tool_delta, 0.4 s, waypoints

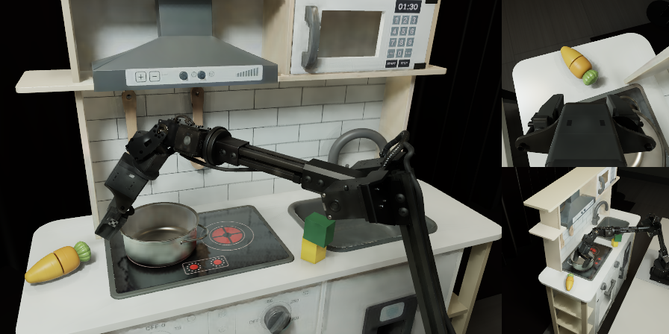R -189 306 519, -57 82 1, -5 -4 100, 51. Camera 451, 1 39 92, 100 -3 0

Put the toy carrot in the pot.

R509504501514518464501
